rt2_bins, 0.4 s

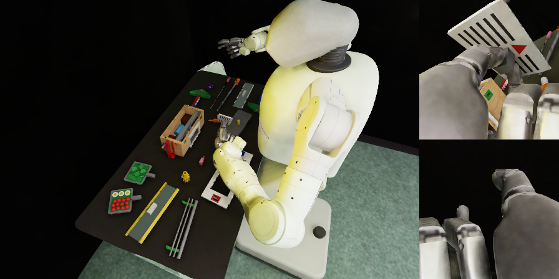R 501 -461 269, 92 38 -5, -20 59 78, 48, tips -36 -68 203, -33 -124 202, -15 -76 100, 4 -80 92, 22 -87 79. L 325 5 158, 16 -90 39, 10 -38 -92, 12, tips -29 94 190, -30 113 190, -12 79 98, 5 80 91, 24 86 80. Camera 148 690 863, 22 -61 -76, -94 -34 0

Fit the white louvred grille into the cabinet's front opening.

0 128 128 128 128 128 128 127 128 128 128 128 128 128 128 128 128 128 128 128 128 128 128 141 145 126 99 198 156 255 128 128 128 128 128 128 128 128 128 128 128 128 128 128 128
